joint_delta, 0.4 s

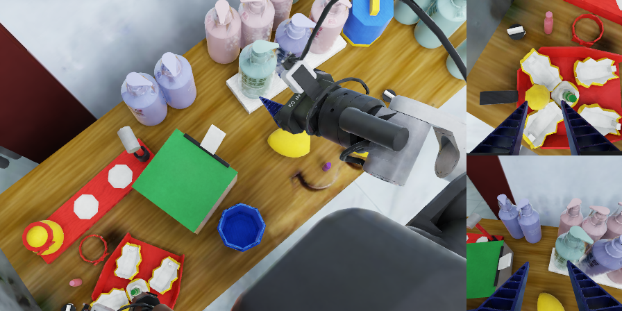R joints 21 -42 6 -143 -14 51 -63, 349 -265 276, 81 11 -58, 14 -99 0, 56. L joints 11 28 -36 -116 -17 74 18, 237 241 66, 43 23 -87, 45 -89 -1, 49. Camera 173 -1 1135, 15 -14 -98, -68 -73 0

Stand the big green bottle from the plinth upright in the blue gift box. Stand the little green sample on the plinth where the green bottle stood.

R500500500500500500500501 L493443479450459577531487
